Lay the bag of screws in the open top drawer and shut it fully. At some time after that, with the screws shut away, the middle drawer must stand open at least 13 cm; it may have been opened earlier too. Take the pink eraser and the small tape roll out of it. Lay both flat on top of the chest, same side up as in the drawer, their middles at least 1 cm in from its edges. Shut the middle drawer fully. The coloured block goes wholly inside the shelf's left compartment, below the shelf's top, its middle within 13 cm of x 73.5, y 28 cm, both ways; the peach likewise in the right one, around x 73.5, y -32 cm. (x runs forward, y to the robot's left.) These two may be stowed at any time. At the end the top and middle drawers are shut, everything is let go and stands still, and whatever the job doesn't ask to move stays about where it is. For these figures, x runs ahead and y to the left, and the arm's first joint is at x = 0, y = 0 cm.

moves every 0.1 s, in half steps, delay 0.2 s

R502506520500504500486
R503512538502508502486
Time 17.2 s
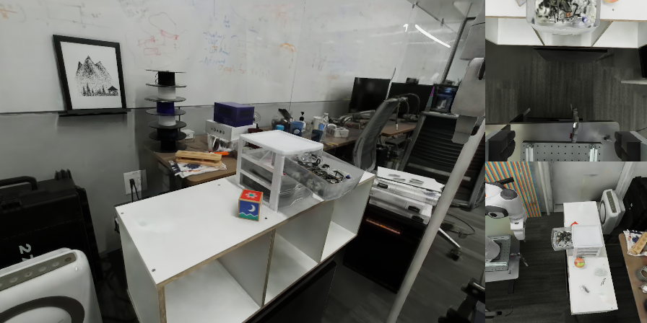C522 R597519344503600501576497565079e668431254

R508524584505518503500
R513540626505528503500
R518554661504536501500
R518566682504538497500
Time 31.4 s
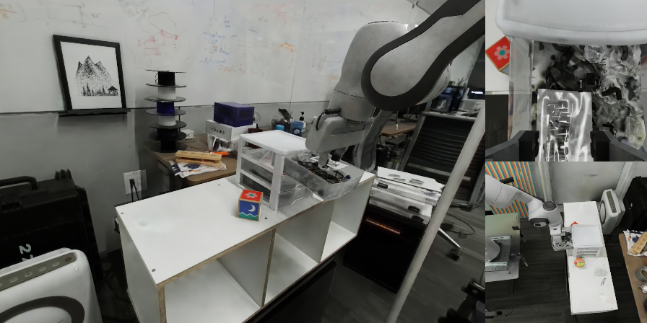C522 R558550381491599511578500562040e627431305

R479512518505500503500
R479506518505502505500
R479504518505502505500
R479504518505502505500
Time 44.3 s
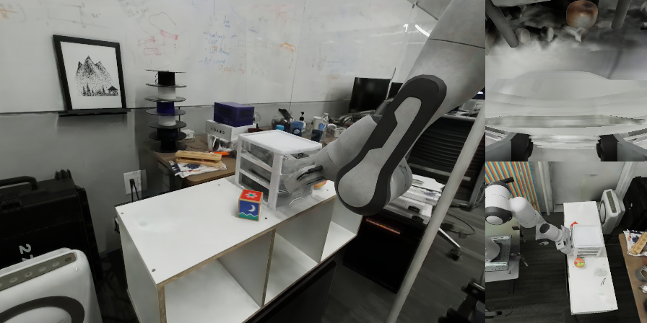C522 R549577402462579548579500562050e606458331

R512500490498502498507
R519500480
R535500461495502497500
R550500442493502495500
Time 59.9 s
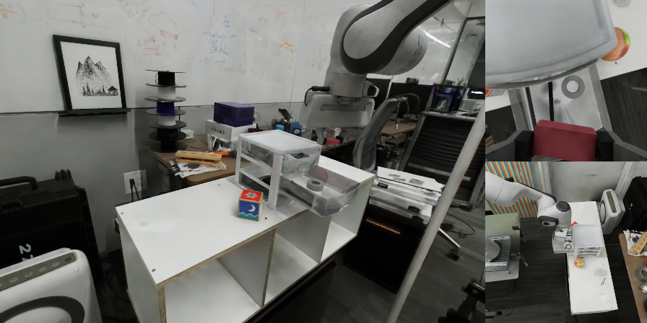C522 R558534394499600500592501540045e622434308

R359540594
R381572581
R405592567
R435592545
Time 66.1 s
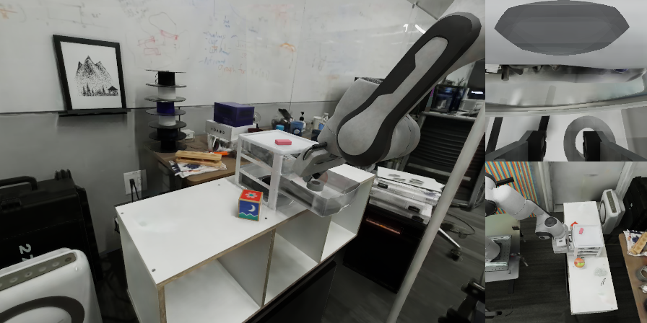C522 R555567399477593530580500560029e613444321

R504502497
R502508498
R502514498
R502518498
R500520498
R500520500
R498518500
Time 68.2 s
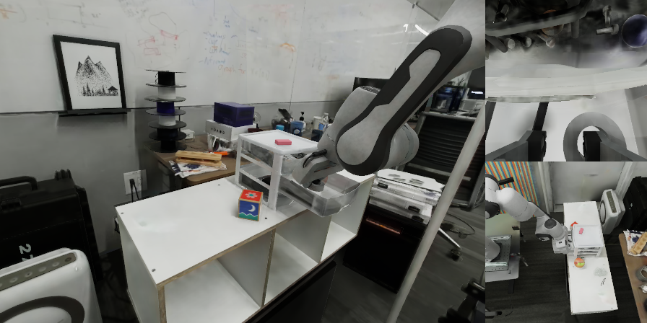C522 R556572399477593530580500560029e612447323

hold
R500502500498500500495
R500502500498500500495
R500502500498500500494
R502502500498500498494
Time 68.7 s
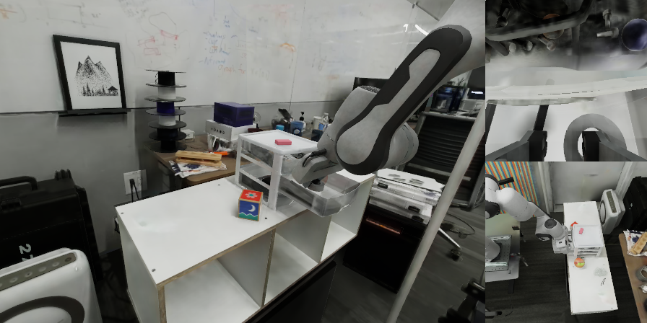C522 R555572399477593530580500560020e612447323

R502502502500500498494
R502502502500498498494
R502502500500498498495
R502502502500500498495
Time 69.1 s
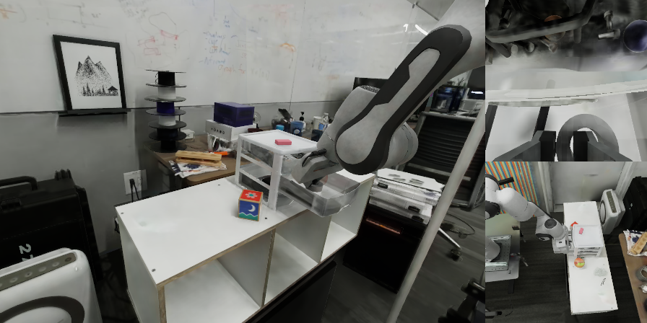C522 R555572399477593530580500560013e612447323

R502502502498500498495
R502486500498500498507
R502470500
R506444497
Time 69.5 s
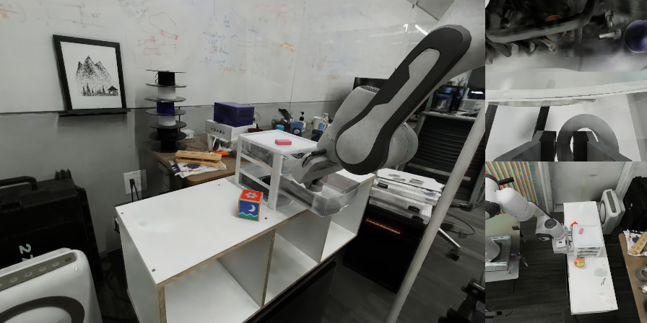C522 R555572399477593530580500561013e612446323

R511418492
R516408487
R521408480
R524432477
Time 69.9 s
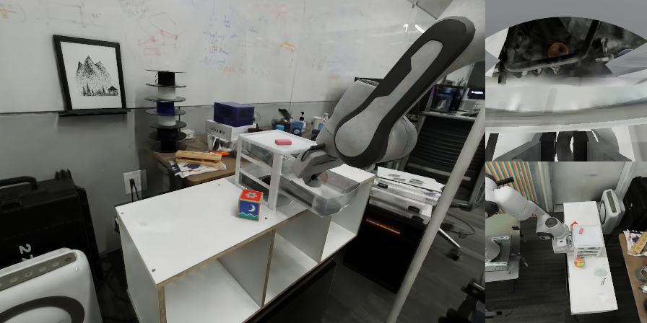C522 R554565400476593530580501561013e614444321

R523458473
R518472478
R515478483
R515482483
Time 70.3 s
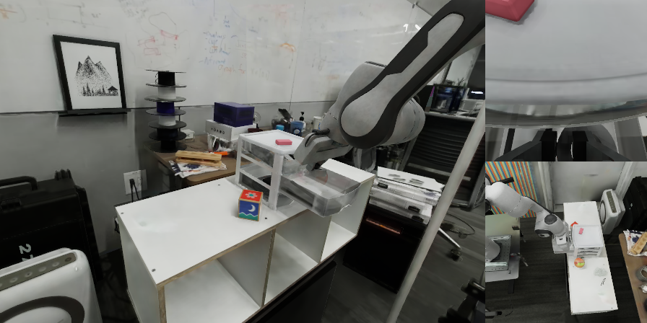C522 R555559399476593529580501560012e617440317

R515484483
R515484483
R515484483
R515484483
R513486483
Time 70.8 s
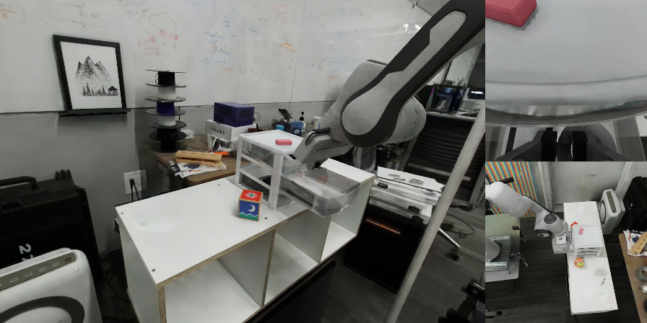C522 R555559399476593529580501560012e618440316

R510488486
R507494493
R504498497
hold
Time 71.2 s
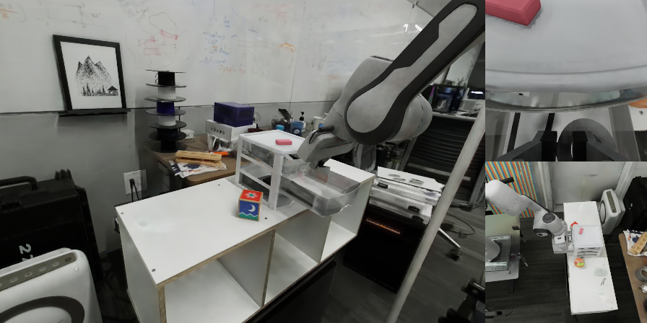C522 R557557397477593529579501561012e618438315

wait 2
R500482500
R500462502
R498422502
R496388503
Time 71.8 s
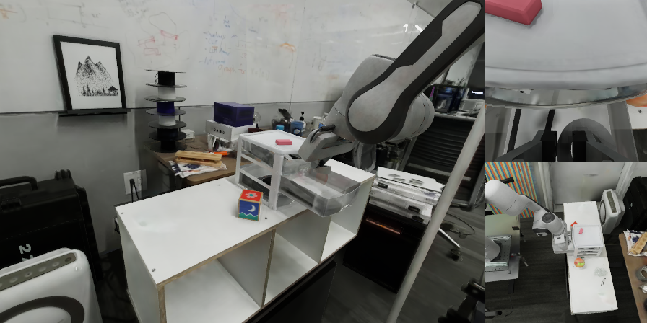C522 R557556397478593529579500561012e620437313

R489370516
R481364528
R466402559
R451442587
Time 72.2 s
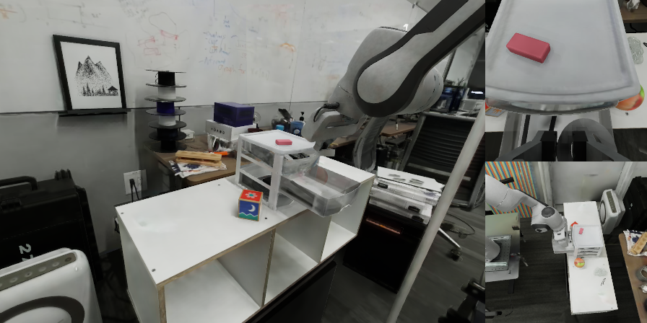C522 R556539398477593529579500561012e624433308

R439492607
R431526619
R440568605
R451594587
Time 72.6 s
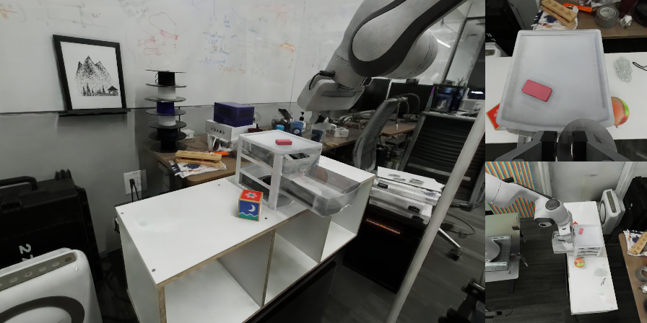C522 R551528408477593529580500561012e624433308

R466592559
R473576542
R477546531503498506500
R480524524503498507500
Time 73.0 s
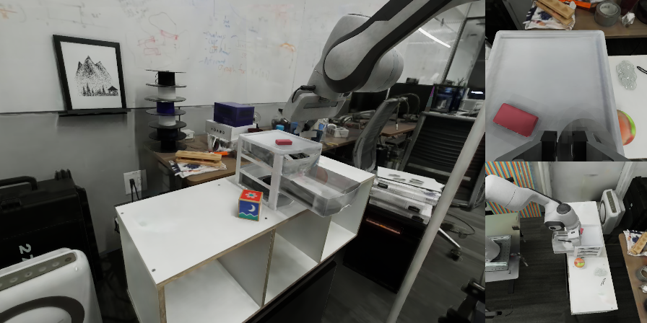C522 R547540415481594528580498560012e618439316

R483514519501498508500
R485512519501500508500
R485512519501500508500
R485512519501500506500
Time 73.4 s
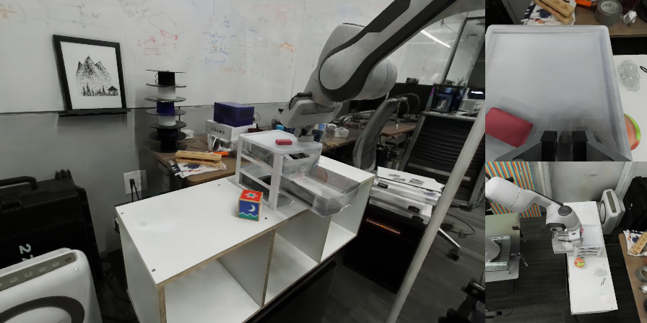C522 R547541416480594529580498560012e616441318

R485514519501500506500
R485514517501500506500
R485514517501500506500
R485514517501500506500
R485514517501500506500
R485514517501500506500
R487512517501500506500
R490512514
R494512511
R497510507
R498510502
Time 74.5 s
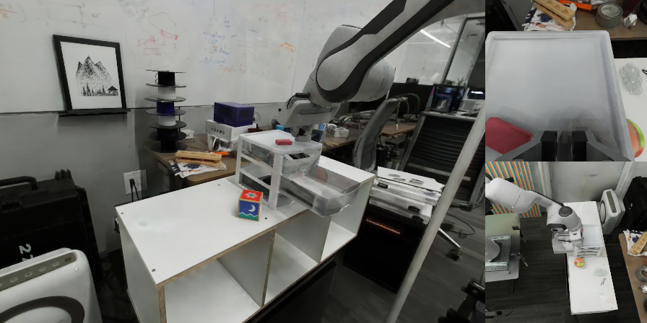C522 R545541418478593530580499560012e615442319

R498510502
R498510502
R498510502
R498510502
R498510502
R500510500
R500508500
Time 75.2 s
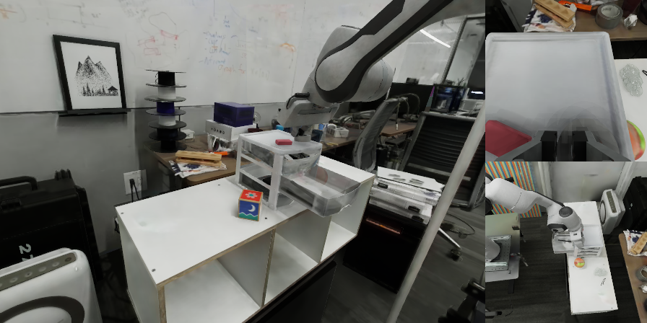C522 R545541418478593530580500560012e615442319

R500508500
R500508500
R500508500
R502508500498500500514
R502508498498500500511
R502506500500500500506
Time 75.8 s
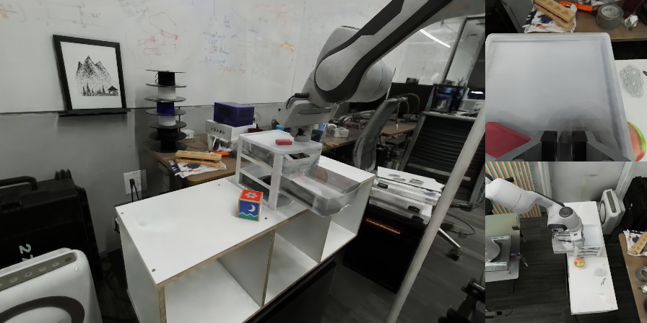C522 R545542419477593530580500560017e615443320

hold
hold
hold
hold
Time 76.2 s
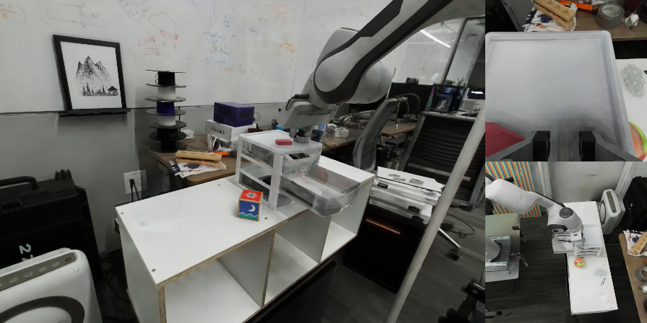C522 R545542419477593530580500560023e615443320

hold
R502482498
R502460498
R512440475498498498500
R522420455
R546434410493498495500
R569454367493498493500
R587482335492498491500
